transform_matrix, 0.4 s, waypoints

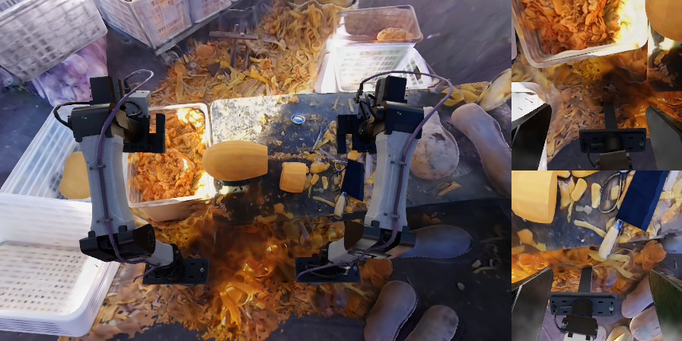R 273 -297 556, 46 0 -89, 1 -100 0, 87. L 278 288 566, 50 -3 -87, -4 -100 1, 87. Camera -148 -10 1193, 49 -1 -87, -1 -100 0
right matrix: 0.888 0.013 0.460 0.273 0.012 -1.000 0.004 -0.297 0.460 0.002 -0.888 0.556; gripper: 0.087
left matrix: 0.865 -0.045 0.499 0.278 -0.035 -0.999 -0.029 0.288 0.500 0.008 -0.866 0.566; gripper: 0.087

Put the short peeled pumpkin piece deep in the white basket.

right matrix: 0.898 -0.073 0.434 0.266 -0.068 -0.997 -0.026 -0.308 0.435 -0.006 -0.900 0.532; gripper: 0.040
left matrix: 0.858 -0.056 0.511 0.279 -0.051 -0.998 -0.023 0.257 0.511 -0.007 -0.859 0.554
